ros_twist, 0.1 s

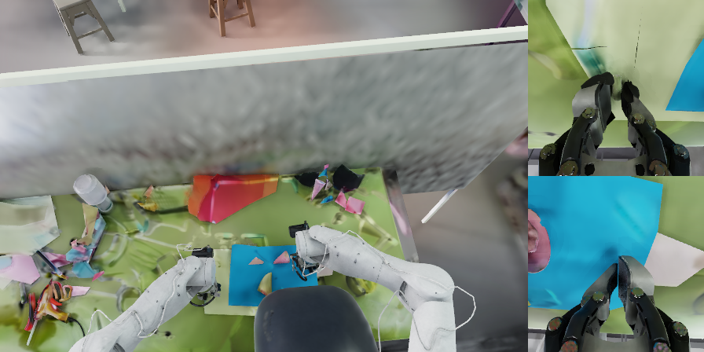R 415 -115 15, 1 1 -100, 7 -100 0, 0. L 364 228 15, 0 1 -100, -8 -100 -1, 8. Camera 76 40 1271, 50 -3 -87, -10 -99 -2

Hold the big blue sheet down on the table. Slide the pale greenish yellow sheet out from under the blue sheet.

right_twist: {linear: {x: 0.000, y: 0.000, z: -0.004}, angular: {x: 0.00, y: 0.00, z: 0.00}}
right_gripper: {position: 0.000}
left_twist: {linear: {x: -0.008, y: -0.017, z: -0.004}, angular: {x: -0.07, y: -0.01, z: -0.08}}
left_gripper: {position: 0.000}
